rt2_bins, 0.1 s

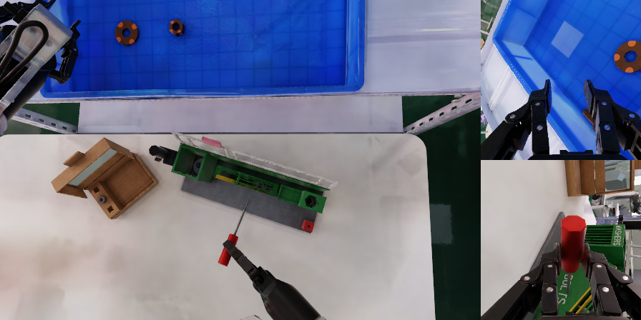R 345 105 113, 54 72 -43, 40 23 89, 21. L 739 354 408, 83 1 -56, -46 -56 -69, 35. Camera 470 4 870, 10 11 -99, 5 -99 -11

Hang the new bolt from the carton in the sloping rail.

0 128 125 129 133 132 125 255 118 131 131 122 133 129 147
